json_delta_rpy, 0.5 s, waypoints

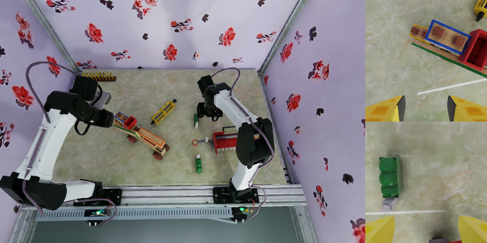R 354 -198 112, 19 -6 -98, 3 -100 7, 60. L 261 251 229, 29 -7 -95, -20 -98 1, 40. Camera -121 -44 912, 48 -3 -88, -2 -100 2

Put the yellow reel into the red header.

{"right": {"position": {"x": 13.2, "y": 25.1, "z": 7.8}, "rotation": {"roll": -0.4, "pitch": -2.8, "yaw": 13.9}}, "left": {"position": {"x": 0.0, "y": -0.2, "z": 0.0}}}
